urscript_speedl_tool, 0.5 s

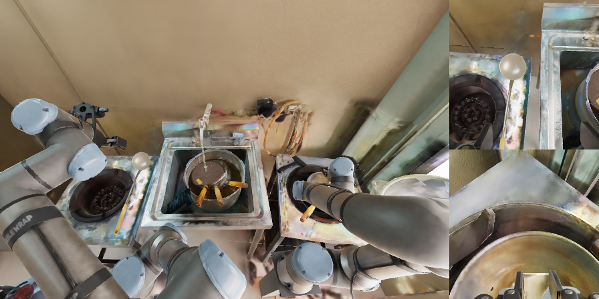R 560 860 521, 38 87 31, 63 0 -77, 30. L -416 524 459, -6 88 47, 100 2 8, 88. Camera 951, 0 76 65, 100 1 0

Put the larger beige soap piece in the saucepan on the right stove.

speedl(in_tool([-0.049, 0.005, 0.106, 0.00, 0.00, 0.00]), a=5) # right
rq_move(255) # right
speedl(in_tool([0.000, 0.000, 0.000, 0.00, 0.00, 0.00]), a=5) # left
rq_move(0) # left
